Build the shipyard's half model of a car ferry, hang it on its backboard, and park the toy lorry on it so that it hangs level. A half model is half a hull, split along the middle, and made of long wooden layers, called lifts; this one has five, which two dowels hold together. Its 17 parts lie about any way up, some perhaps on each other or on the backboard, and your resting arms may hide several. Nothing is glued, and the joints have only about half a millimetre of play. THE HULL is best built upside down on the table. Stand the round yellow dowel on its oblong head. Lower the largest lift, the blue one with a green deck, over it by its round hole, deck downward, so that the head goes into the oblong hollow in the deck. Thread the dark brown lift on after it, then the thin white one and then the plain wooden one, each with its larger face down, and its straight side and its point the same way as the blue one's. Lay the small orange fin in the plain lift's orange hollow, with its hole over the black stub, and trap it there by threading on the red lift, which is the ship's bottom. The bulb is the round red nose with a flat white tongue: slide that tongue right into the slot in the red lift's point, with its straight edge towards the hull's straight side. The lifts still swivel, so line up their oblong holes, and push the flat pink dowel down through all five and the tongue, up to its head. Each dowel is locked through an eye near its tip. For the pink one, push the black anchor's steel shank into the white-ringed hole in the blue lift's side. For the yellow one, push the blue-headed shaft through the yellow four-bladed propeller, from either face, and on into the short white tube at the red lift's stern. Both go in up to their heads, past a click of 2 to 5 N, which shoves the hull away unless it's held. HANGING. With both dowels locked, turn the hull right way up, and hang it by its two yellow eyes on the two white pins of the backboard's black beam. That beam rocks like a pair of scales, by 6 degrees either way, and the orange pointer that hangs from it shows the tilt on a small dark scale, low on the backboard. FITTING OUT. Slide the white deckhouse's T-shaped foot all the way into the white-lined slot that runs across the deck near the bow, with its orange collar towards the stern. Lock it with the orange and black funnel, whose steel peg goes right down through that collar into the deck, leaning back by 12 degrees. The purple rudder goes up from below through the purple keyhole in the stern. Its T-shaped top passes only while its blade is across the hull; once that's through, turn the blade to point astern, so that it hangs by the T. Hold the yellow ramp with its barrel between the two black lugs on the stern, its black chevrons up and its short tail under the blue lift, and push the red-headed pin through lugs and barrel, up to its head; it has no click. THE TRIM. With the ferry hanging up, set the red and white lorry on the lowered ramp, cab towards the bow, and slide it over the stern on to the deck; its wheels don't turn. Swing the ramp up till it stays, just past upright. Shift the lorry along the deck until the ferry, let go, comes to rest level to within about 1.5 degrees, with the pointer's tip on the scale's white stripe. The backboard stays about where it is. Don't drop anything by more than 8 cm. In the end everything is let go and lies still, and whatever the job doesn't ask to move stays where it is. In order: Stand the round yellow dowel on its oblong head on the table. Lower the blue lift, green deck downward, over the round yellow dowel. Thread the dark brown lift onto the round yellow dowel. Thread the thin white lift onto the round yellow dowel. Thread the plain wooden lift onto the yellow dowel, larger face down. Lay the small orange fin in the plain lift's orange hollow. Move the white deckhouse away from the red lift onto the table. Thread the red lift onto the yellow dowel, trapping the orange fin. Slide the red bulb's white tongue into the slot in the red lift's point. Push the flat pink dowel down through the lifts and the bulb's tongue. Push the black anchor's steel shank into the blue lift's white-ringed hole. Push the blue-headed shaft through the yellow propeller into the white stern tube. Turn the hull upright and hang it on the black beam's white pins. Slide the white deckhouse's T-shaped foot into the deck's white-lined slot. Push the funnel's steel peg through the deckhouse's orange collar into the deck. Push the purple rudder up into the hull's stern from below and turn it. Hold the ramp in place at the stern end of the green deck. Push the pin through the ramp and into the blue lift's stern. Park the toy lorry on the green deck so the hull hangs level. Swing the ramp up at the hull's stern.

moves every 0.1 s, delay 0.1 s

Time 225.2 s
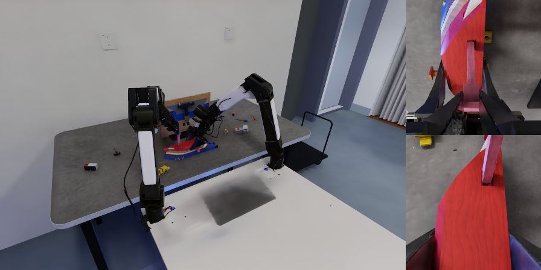C530 R484655492440571465449500586054 L474633489543587525450500587013

R499499497 L500504501
R499500497 L500504500
R499499497 L500504500
R499499497 L500504500
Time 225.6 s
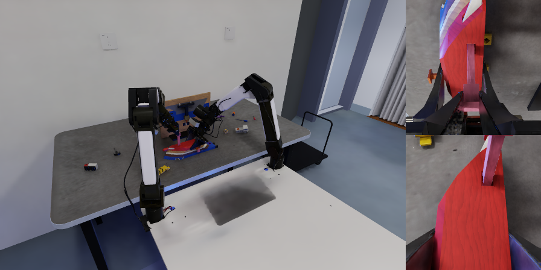C530 R484655492440571465449500586054 L474635489544586525450500587013

R499500497 L500504500
R499500497 L500503500
R499499497
R499499497
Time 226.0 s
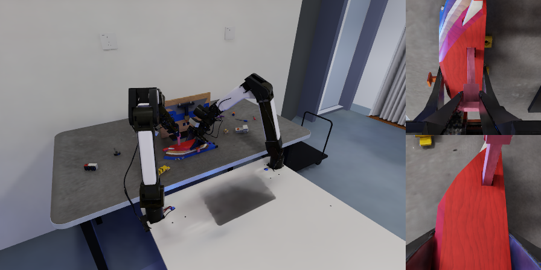C530 R484655492440571465449500586054 L474636489544586525450500587013

R499500497
R499500497
R499499497
R499499497
R499499497
R499500497
R499499497
R499499497
R499500497
R499500497
R499499497 L500504500500500500506
R499499497 L500507501
R499500497 L500509501
R499500497 L500510500
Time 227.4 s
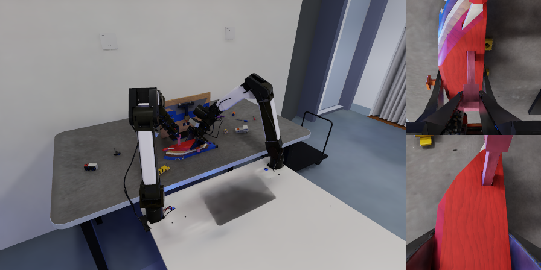C530 R484655492440571465449500586054 L474639489544586525450500587013

R499499497 L500510500501501500500
R499499497 L500510501
R499500497 L501510501
R499500497 L501510501
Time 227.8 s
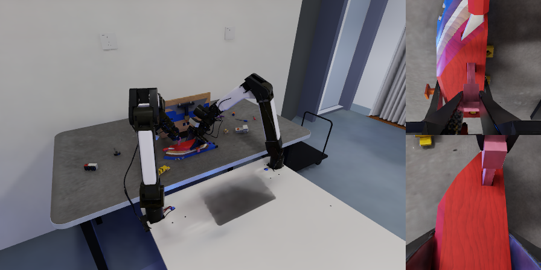C530 R484655492440571465449500586054 L474643489544586525451500587013

R499499497 L500509501
R499499497 L500510501501501500500
R499500497 L500510501
R499499497 L500512501
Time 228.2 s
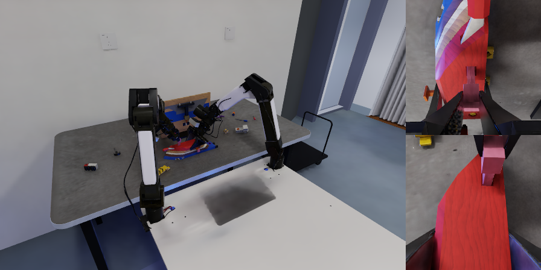C530 R484655492440571465449500586054 L475643489546585527451499587013

R499499497 L500514501499501502500
R499500497 L499515500499501503500
R499499497 L499517500499501503500
R499499496 L499517500498501504500
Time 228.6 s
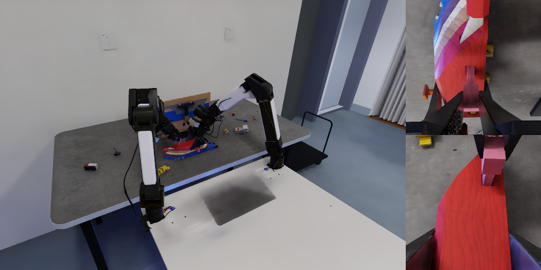C530 R484655492440571465450500586054 L475643490547584528451499587013

R498500496 L498516500498501504500
R498500496 L498516500498501504500
R498499497 L498516500498501504500
R498499497 L498516500498501504500
R499499496 L498516500498501505500
R499500496 L498515500498501505500
R498499497 L498516500498501505500
R498499496 L498516499498501505500
R499499496 L498515499498501505500
R499500496 L498515500498500505500
R498500496 L498515500498500505500
R498499497 L498515500498500505500
R498499496 L498513500498500504500
R498499496 L498510500499500503500
R498499497 L499508501499500502500
R498500496 L499506501500500501500
R499500496 L500505501
R498499496 L502505501500500500500
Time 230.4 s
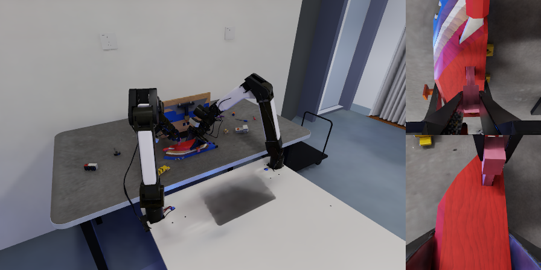C530 R484655492440571465450500586054 L475643490548583528451499587013

R498499496 L501505499
R498500496 L500505498
R498499496 L499505500
R498499497 L499505502
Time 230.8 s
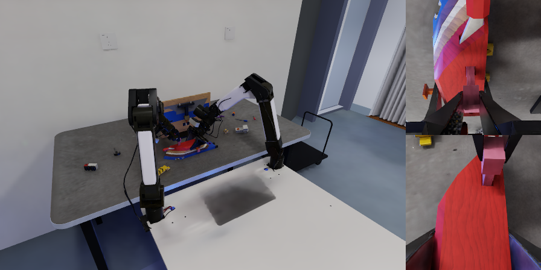C530 R484655492440571465450500586054 L475643490548583529451498587013

R498500497 L500505501
R499500496 L501505500
R498499496 L500505500
R498499497 L500505500
R498500496 L500504500
R498499496 L500504500
R498499497 L500504500
R499500496 L500504500
R499499496 L500504500
R498499496 L500504500
R498500497 L500503500
R499500496 L500503500
